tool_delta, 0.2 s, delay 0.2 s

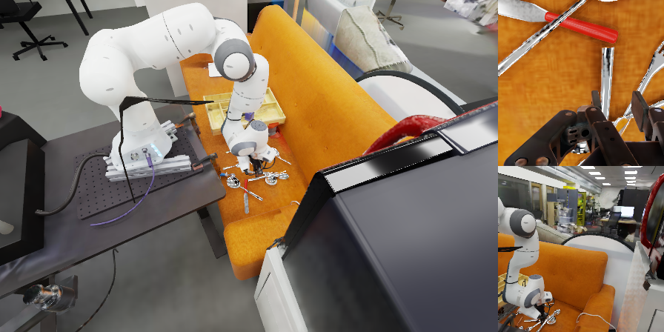R 42 969 650, -1 100 -1, -26 1 96, 34. Camera 1038, 0 81 58, 100 0 0

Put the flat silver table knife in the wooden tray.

R495495514499499498501
